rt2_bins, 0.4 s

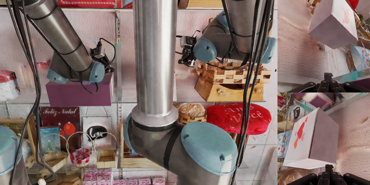R 565 -310 209, 73 27 -63, 66 -1 76, 0. L 626 27 151, 58 -59 -56, -67 4 -74, 1. Camera -338 -59 421, 92 -5 -38, -5 -100 1

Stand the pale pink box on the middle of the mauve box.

0 128 118 116 127 125 128 254 127 110 126 131 125 126 255
